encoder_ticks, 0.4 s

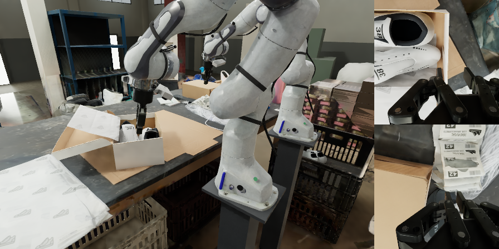R joints -5 19 -4 -111 -1 138 -14, 641 -416 186, 13 -7 -99, -7 99 -8, 15. L joints -10 -27 32 -162 33 143 -60, 360 443 181, 12 13 -98, -80 60 -1, 42. Camera -290 937 540, 58 -71 -39, -77 -64 1
1991,2261,2000,784,2036,3617,1889,15,1936,1743,2413,206,2429,3676,1365,42

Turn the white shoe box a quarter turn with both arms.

2044,2225,2023,761,2004,3579,1932,24,1928,1760,2419,215,2424,3679,1366,42
